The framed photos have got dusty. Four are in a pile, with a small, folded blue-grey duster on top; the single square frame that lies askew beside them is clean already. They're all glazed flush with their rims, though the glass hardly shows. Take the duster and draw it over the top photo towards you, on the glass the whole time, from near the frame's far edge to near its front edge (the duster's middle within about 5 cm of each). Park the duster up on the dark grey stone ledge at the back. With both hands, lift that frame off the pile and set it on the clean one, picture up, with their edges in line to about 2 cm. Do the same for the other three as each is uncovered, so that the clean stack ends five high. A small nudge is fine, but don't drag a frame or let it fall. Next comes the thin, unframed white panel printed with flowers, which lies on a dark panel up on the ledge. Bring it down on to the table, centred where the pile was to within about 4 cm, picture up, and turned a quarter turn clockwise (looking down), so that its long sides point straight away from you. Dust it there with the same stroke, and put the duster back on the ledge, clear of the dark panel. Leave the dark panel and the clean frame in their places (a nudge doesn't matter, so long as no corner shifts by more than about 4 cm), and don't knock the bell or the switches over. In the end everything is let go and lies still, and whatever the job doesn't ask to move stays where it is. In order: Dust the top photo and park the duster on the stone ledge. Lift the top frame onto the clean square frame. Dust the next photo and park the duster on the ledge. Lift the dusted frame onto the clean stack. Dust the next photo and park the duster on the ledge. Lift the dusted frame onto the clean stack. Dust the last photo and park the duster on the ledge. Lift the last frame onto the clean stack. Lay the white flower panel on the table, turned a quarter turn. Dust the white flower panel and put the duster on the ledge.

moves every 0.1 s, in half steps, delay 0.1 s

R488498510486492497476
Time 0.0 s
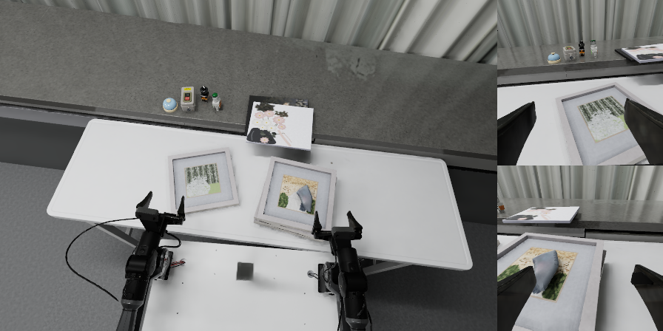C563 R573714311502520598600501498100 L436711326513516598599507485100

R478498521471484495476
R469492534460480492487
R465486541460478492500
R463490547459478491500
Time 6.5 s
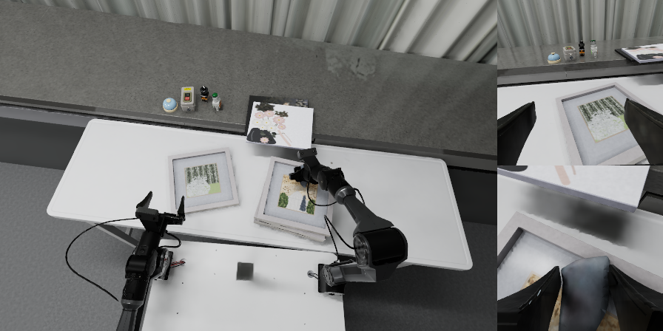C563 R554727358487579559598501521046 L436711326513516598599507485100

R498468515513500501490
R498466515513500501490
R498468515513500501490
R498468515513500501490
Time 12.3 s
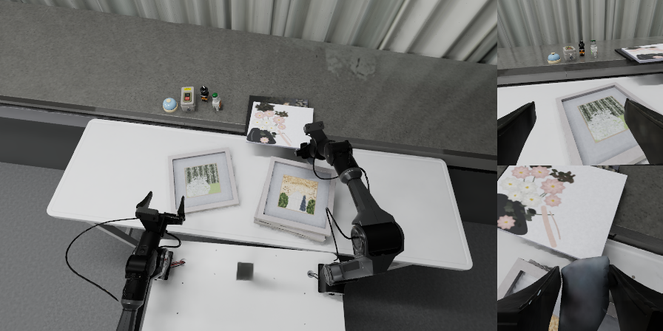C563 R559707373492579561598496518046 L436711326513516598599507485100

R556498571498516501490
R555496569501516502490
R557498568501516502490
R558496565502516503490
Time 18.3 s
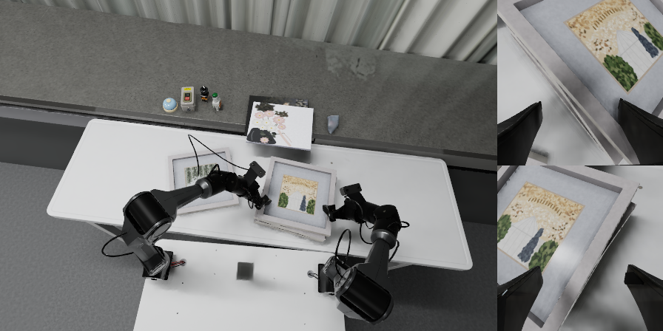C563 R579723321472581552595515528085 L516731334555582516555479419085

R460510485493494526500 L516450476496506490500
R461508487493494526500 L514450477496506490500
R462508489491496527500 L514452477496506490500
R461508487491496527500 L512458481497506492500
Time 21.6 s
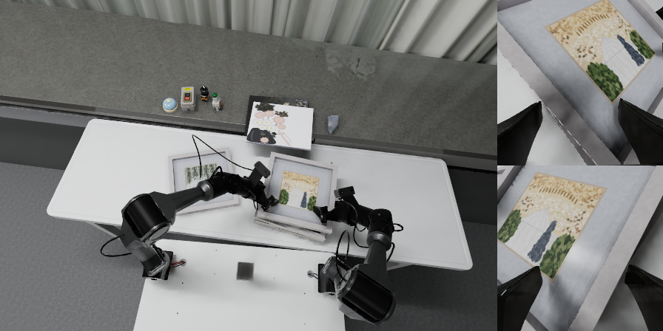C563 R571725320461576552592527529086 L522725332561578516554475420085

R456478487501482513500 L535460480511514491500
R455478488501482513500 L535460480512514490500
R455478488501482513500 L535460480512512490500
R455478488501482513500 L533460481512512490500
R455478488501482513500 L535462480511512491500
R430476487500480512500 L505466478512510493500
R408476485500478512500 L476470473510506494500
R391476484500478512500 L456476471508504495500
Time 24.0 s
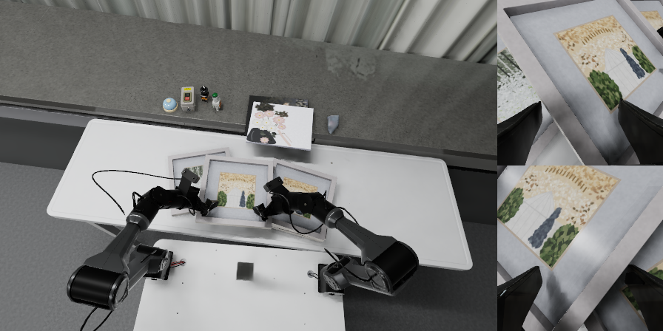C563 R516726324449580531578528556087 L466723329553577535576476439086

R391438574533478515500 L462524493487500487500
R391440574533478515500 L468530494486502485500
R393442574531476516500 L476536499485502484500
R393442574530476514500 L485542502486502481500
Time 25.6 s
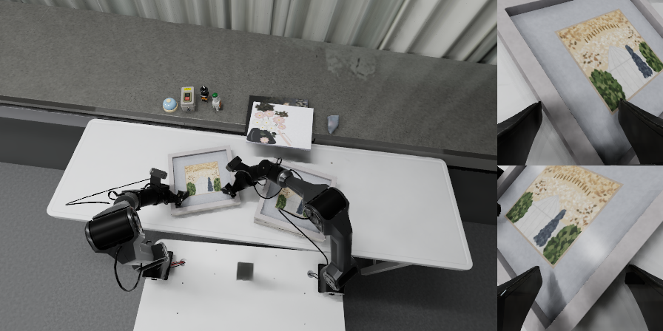C563 R486742350440578519559528576087 L436743342540578548589478461086

R482442509510498505500 L549506465482518478500
R502444529515502502500 L524510471483510487500
R512444537520504502500 L517512475486506490500
R521424537522504501500 L507492474488506489500
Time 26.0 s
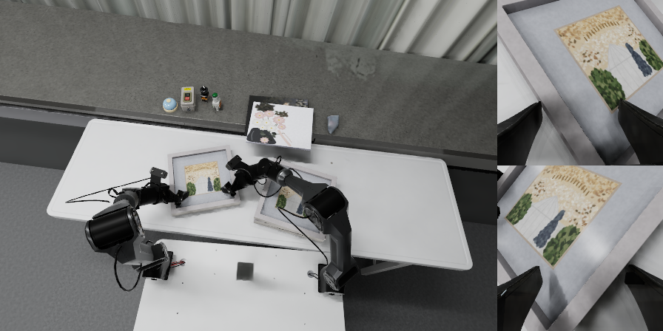C563 R486742350440578517560529575086 L436743342540580545589477461086

R527400535521504503500 L497470476491506489500
R520398532522502505500 L504472476490506488500
R509404530523502507500 L515488474489508486500
R500416526523502507500 L509474477498500485500
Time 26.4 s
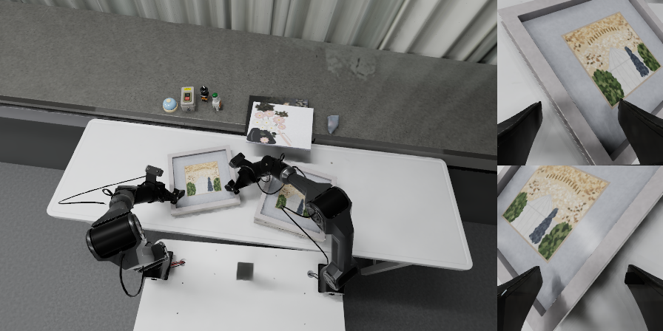C563 R489740351442580517561529574086 L433738342540580545589478461085

R499424524523502507500 L499450484509494485500
R497424525523502507500 L498444485514492484500
R497424525523500507500 L505460485509496485500
R497424525523500507500 L509474485505498485500
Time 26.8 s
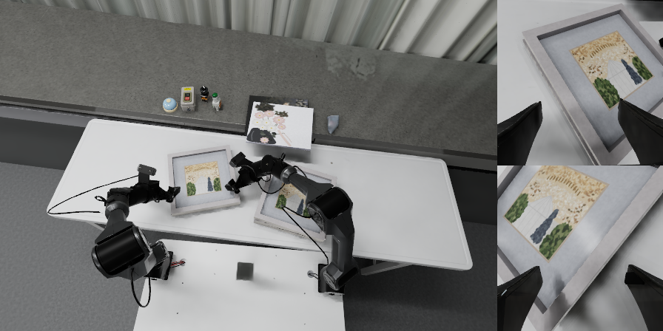C563 R490739352442580517561528574086 L430730342537575554591481464085

R498434523520502506500 L515490486499502484500
R498456515515502505500 L519502486495504484500
R499478510508502502500 L522508486493506485500
R500492507 L521510489493506485500
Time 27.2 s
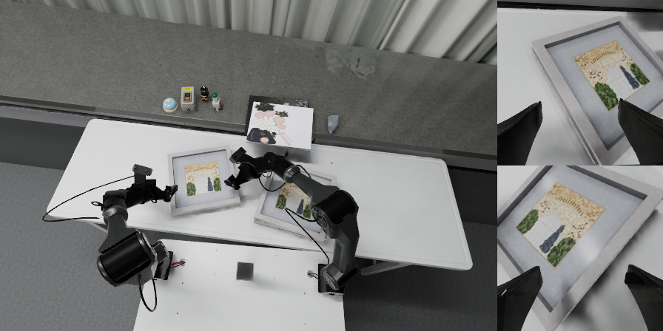C563 R489731354440577522559524577086 L428726342536573558592482465085

R519478519504506500490 L521510489493504485500
R536460531506512501490 L522510486493504485500
R535462530504510502494 L519510488491504486500
R543462530503512501500 L514510491494502490500
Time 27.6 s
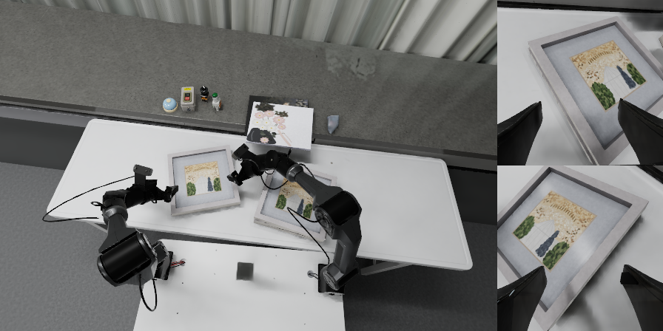C563 R491728356441576526561522576077 L429726341538572558591480464085

R550462530503512501500 L508508495496502493500
R556458533503514501500 L505504497
R562454539504516500500
R563456540504518500500
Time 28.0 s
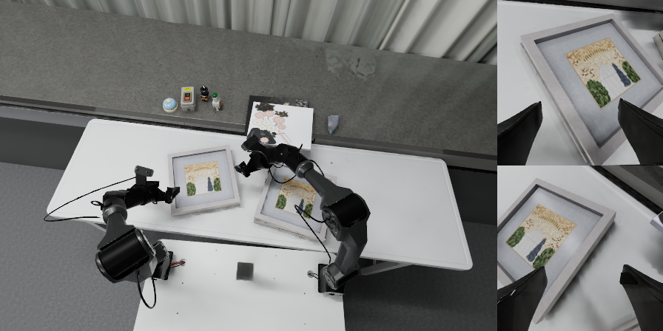C563 R500720363442575534567520571076 L431727340542572555590476464085

R566458541503518498500
R569460542503520498500
R569462542503520498500
R570464543505522497500
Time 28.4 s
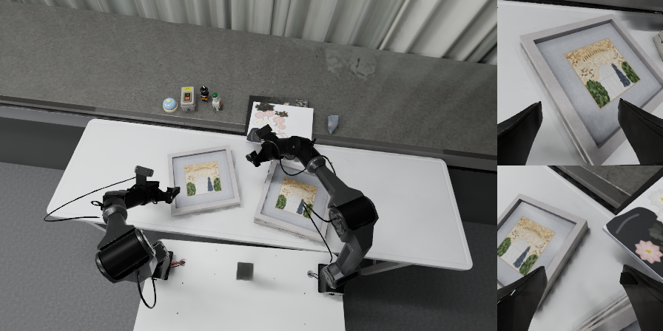C563 R511712369447574541575518564076 L431727340542572555590475464085

R572466542505522497500
R573466544505522497500
R575468545505522497500
R577472546505524497500
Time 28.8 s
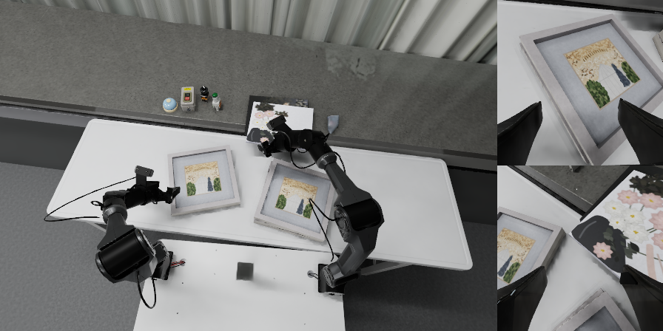C563 R522706376454574549582515555076 L431727340542572555590475464085

R577474546505524497500
R578476545505524497500
R579478547505524497500
R580482549505524497500
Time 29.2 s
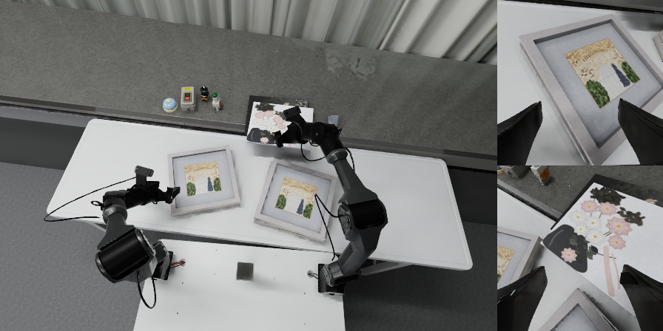C563 R535701383462574556589512545076 L431727340542572555590475464085

R581490550504526495500
R584498551504526495500
R583500549504526495500
R584504551502526496500
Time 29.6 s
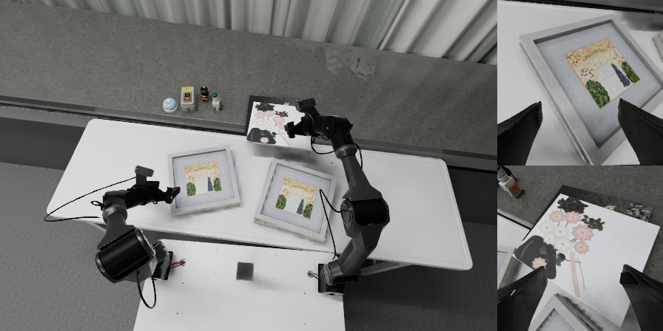C563 R548698389471573562594509533076 L431727340542572555590475464085

R586506550501526494500
R586508550503524493500
R586512550503524493500
R587516552503524493500
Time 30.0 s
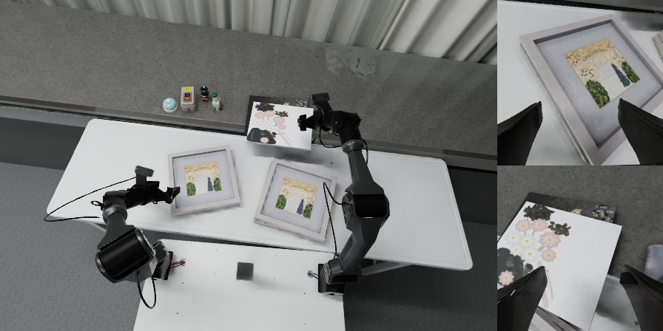C563 R561699396482574565598507520076 L431727340542572555590475464085

R586518550503524493500
R585524548501524494500
R584528546501522494500
R581528546503522493500
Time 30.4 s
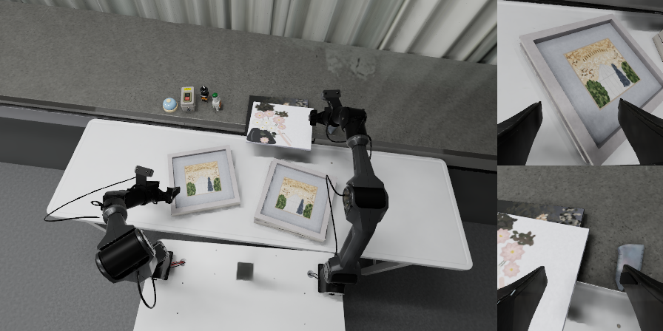C563 R573703403492575565600505507076 L431727340542572555590475464085

R559518534504516495500
R550516530504512495500
R544512529506510494500
R546512528506510494500
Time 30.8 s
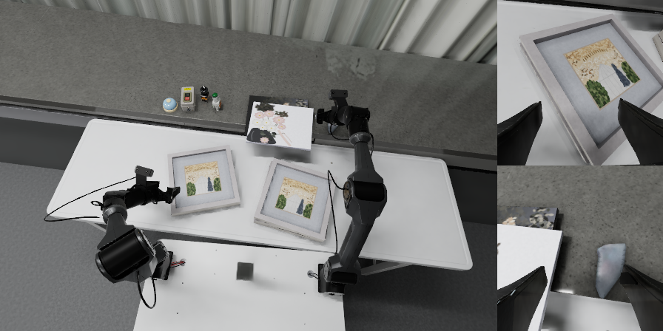C563 R582708407498577564600504499076 L431727340542572555590475464085

R544510524505510492500
R537506521506510494500
R532500520506508494500
R524494516507504496500
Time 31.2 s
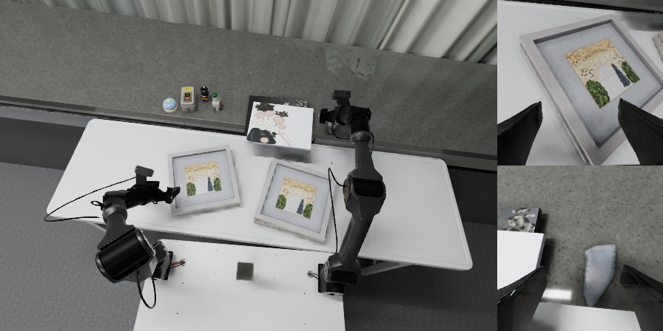C563 R587712410501577563600503494076 L431727340542572555590475464085

R521492515507504493500
R522494512507504493500
R523494514507504493500
R525494517507504493500
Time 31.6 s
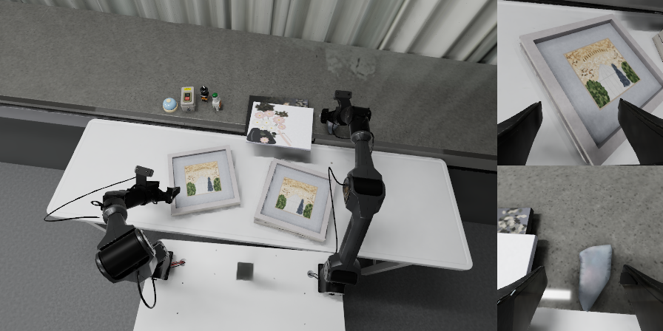C563 R589714410503578563600503492076 L431727340542572555590475464085

R522492517508504495500
R519488514508504495500
R516484511508502495500
R514482510508502495500
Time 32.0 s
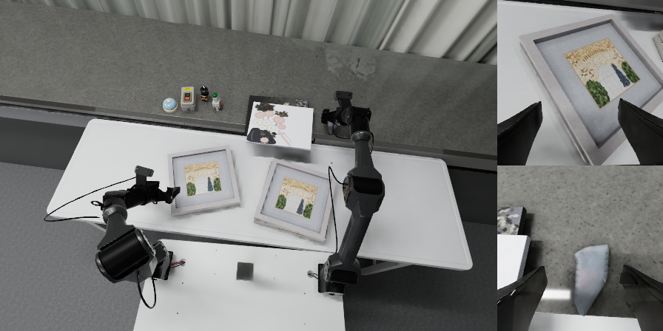C563 R590716411504578562599503490076 L431727340542572555590475464085

R514482510508500495500
R511482510508500495500
R511484510508500495500
R507488507507500496500
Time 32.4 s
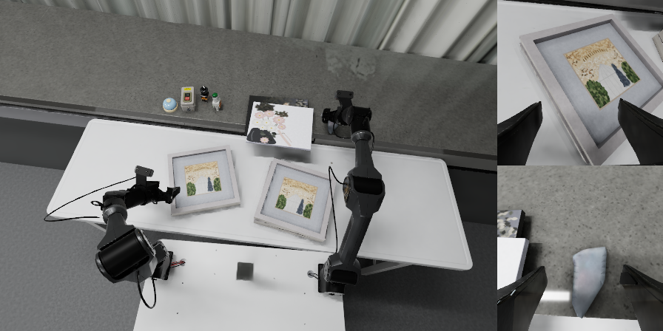C563 R591715412505577563599502490076 L431727340542572555590475464085

R505490504
R503494501
R500496500
R499496498
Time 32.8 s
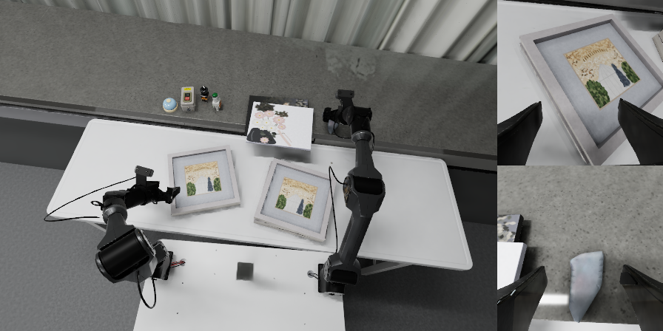C563 R592714413506576565599501490076 L431727340542572555590475464085

R499496498
hold
hold
hold
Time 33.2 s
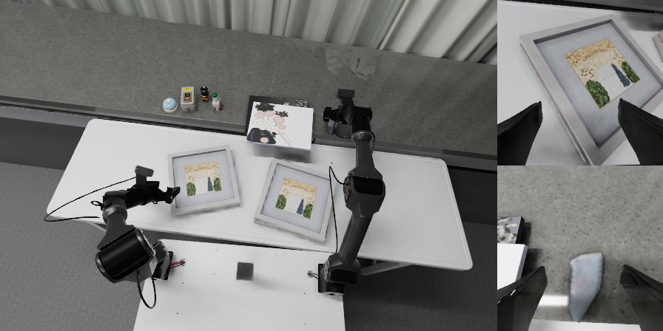C563 R592713413506575565599501490076 L431727340542572555590475464085

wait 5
R504528510
R507558519500504500500
R509568522
R507570519
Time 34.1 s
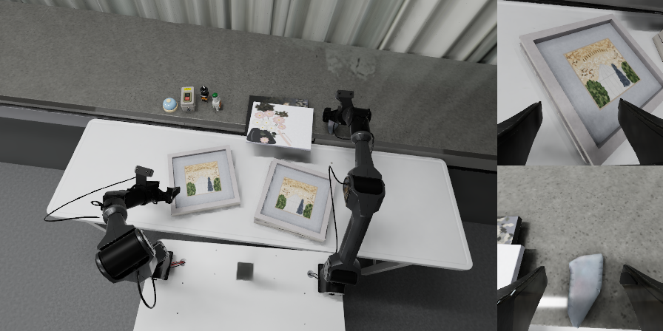C563 R593717414507575566599500489076 L431727340542572555590475464085

R504558514
R503534508498502501481
R502518506498502501481
R501510502498502501490
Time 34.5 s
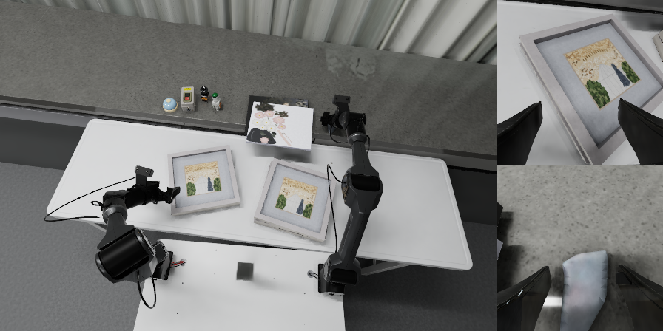C563 R593724416507576565599500489067 L431727340542572555590475464085

R501506502
R501504502
R501504502
R499504503501502502460
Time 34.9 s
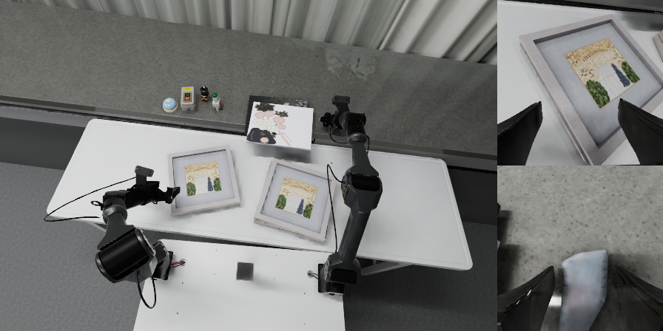C563 R593725416507576565599500489057 L431727340542572555590475464085

R501502502501502502460
R501500502500500500460
R500500500500500500462
R500500500500500500462
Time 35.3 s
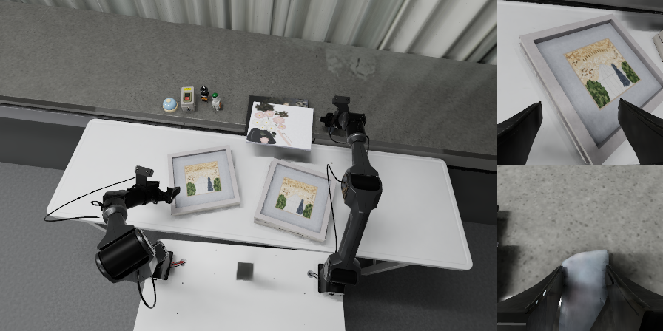C563 R593725416507576565599501488040 L431727340542572555590475464085

R500500500500500500462
R491480489
R484458479500498500490
R470456453497494499490
R460462433496492498490
R453476421496490498490
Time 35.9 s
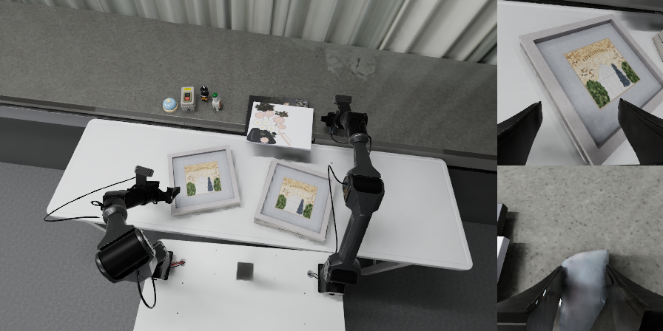C563 R592721412507576564599501488040 L431727340542572555590475464085

R452488419498488497490
R458496418498488497490
R463502419498488497490
R463510419498488497490
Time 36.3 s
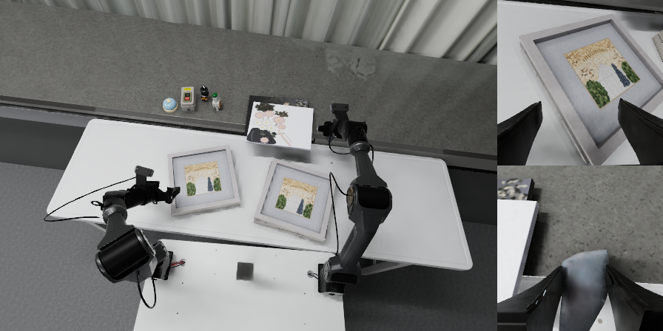C563 R587718400505577563600499492040 L431727340542572555590475464085

R463516419498488497490
R461522420498488497490
R458530422497488499490
R455534425497488499490
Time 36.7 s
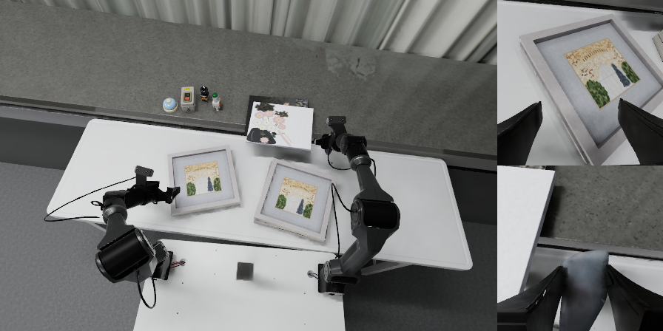C563 R582718384504577563600497498040 L431727340542572555590475464085

R453540426497488499490
R446544430497486502490
R441546433497486502490
R439548437497486502490
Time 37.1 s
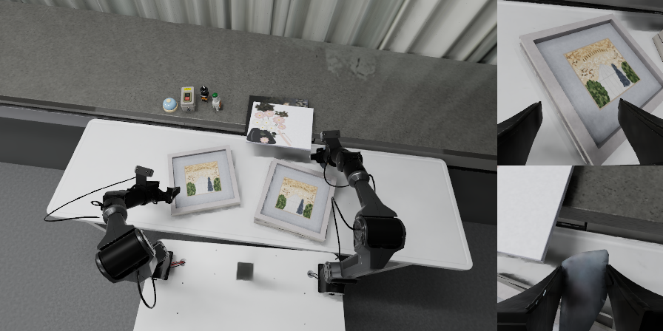C563 R576720373501577564600496504040 L431727340542572555590475464085

R454540458497490502490
R455538469495490503490
R453538475495490503490
R452540476495490503490
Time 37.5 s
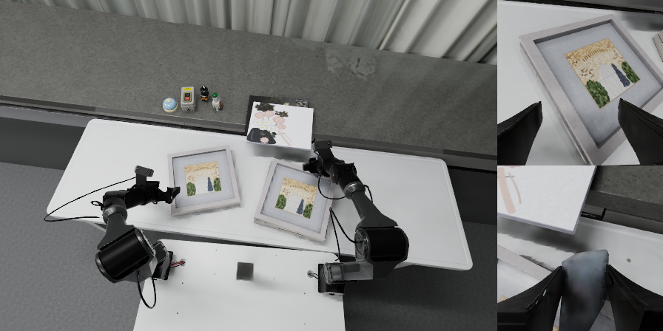C563 R567722365495576565599497511039 L431727340542572555590475464085

R455540477495492503490
R464538480495494503490
R470536483495494503490
R478534488494496502490
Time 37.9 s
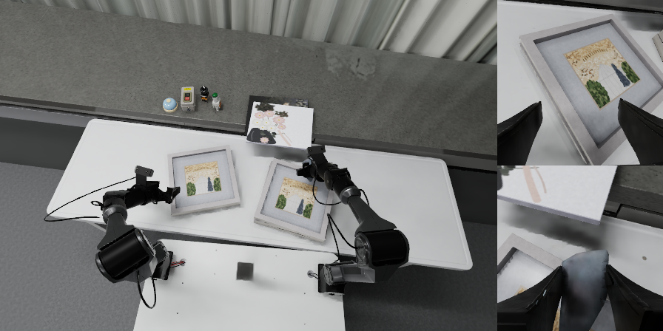C563 R562724362491575566599498515039 L431727340542572555590475464085

R479532489494496502490
R479532489494496502490
R477532491493494500490
R477532491493496500490
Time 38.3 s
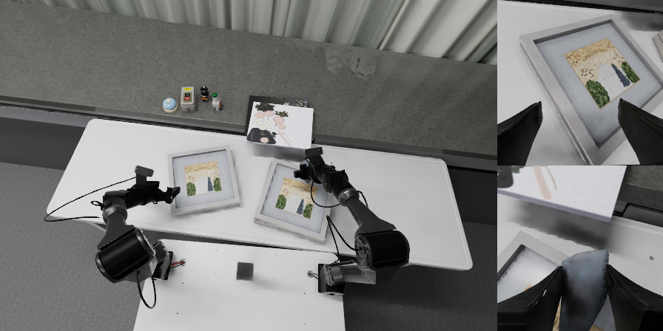C563 R558725360489574566599499517039 L431727340542572555590475464085

R480532491492496503490
R486532492493498500490
R491532494493498500490
R494530494493498500490
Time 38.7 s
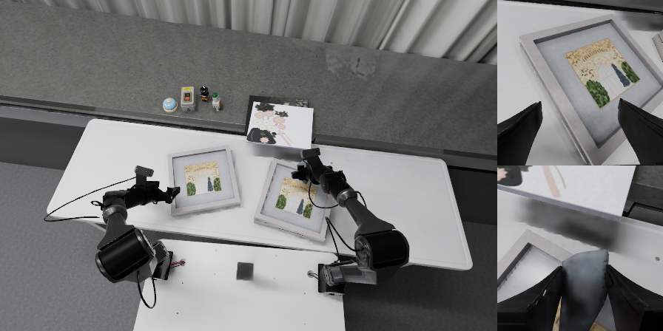C563 R556725360488574566598500518039 L431727340542572555590475464085

R494530494493498500490
R494530494493498500490
R495528496493500500490
R496522498493500500490
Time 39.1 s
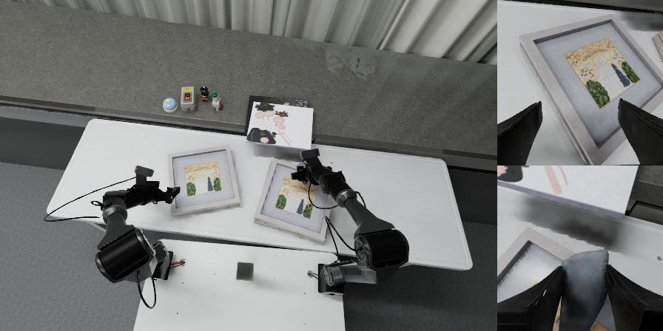C563 R556726360488574566598500519039 L431727340542572555590475464085

R499514498
R499506498
hold
hold
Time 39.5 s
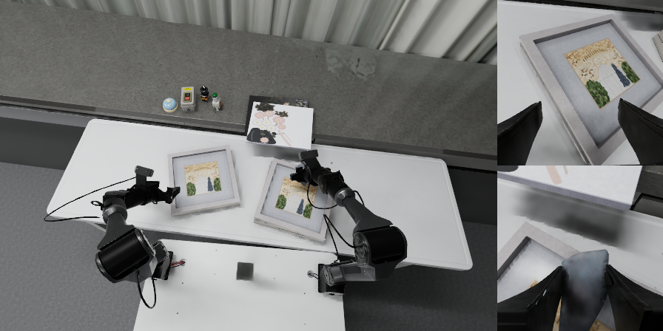C563 R556729359488576564598500519039 L431727340542572555590475464085

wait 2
R501514502
R503528505
R505538508
R504540510503502501490
R503532505
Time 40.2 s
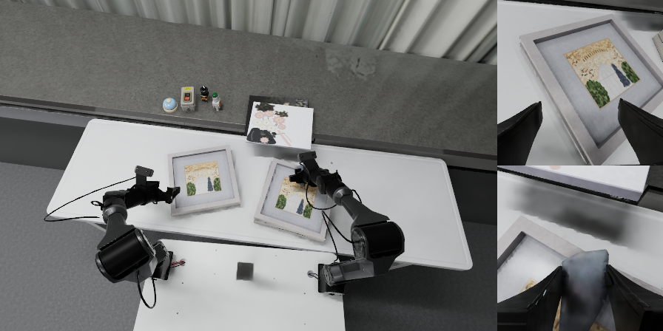C563 R555732360487576563598500520039 L431727340542572555590475464085

R504534495500502500490
R500536474494498499490
R494536457492496498490
R486538429488490496490
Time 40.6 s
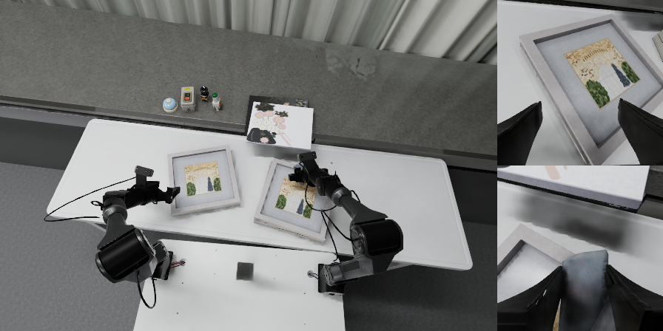C563 R555732362486572568598501519039 L431727340542572555590475464085

R478542405485486495490
R473544389482482495490
R481544406482486495490
R480546404482484495490
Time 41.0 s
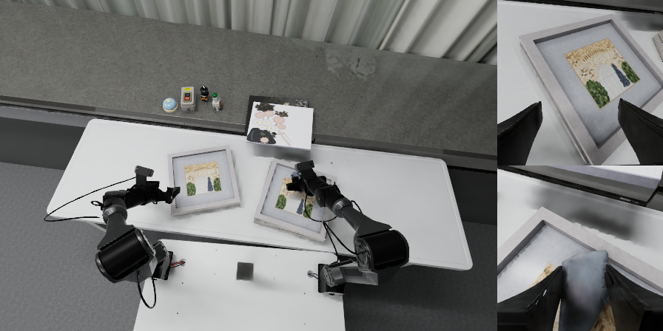C563 R551732352482571568597501525039 L431727340542572555590475464085

R478546398481482493490
R476548387481478493490
R484548404480482491490
R483548402480480491490
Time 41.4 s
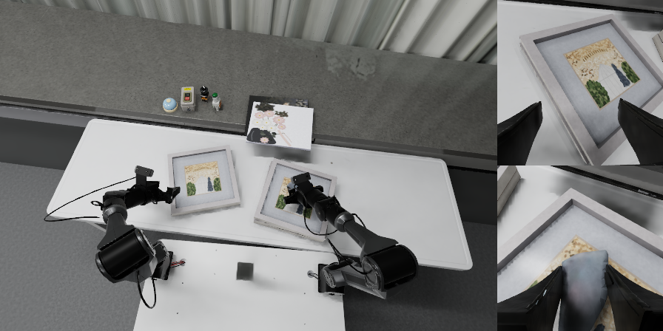C563 R546733341476571566594500534039 L431727340542572555590475464085

R482550396479478492490
R480550385477474491490
R489550403479480489490
R489550400478476488490
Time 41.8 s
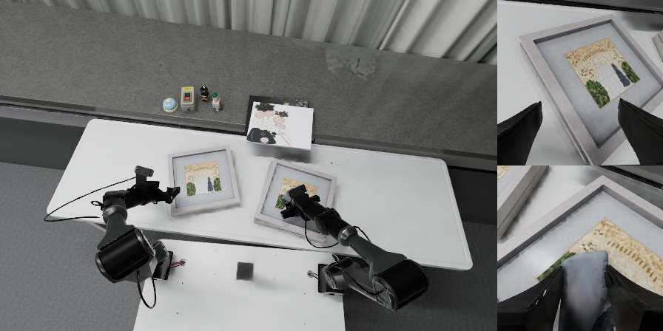C563 R541733331469571564590500544039 L431727340542572555590475464085

R488550394478474488490
R487550393478472488490
R495542409478478488490
R502534425480482487490
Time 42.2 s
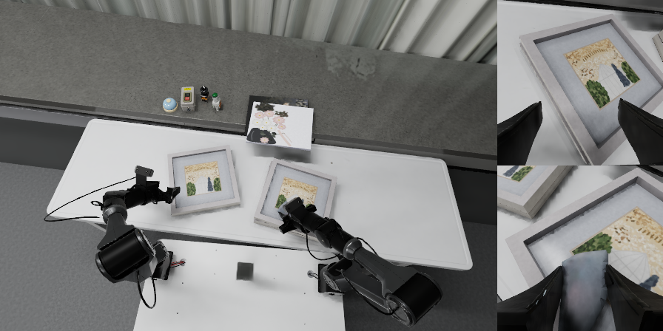C563 R536733318460571558582500557039 L431727340542572555590475464085

R510508449480490487490
R512480471483496487490
R518464505488506489490
R517450539495512492490
